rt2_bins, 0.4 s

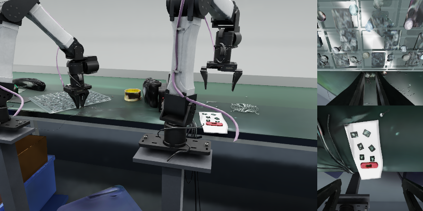R 269 -422 136, -1 1 -100, 1 -100 -1, 89. L 274 172 13, 0 0 -100, 87 -50 0, 16. Camera -577 -409 337, 92 23 -32, 25 -97 0

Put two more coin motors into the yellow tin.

0 128 128 128 128 128 128 0 128 128 128 129 128 128 238
